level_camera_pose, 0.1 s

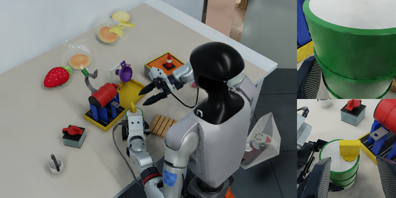R -18 930 909, -86 43 -28, -30 1 95, 46. L -50 1032 881, -6 24 97, 100 -2 6, 65. Camera 1089, 0 72 70, 100 0 0
R496732477414543472470501595046 L488758470494524597600498506065

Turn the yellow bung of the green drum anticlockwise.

L487757470494523597600498507052
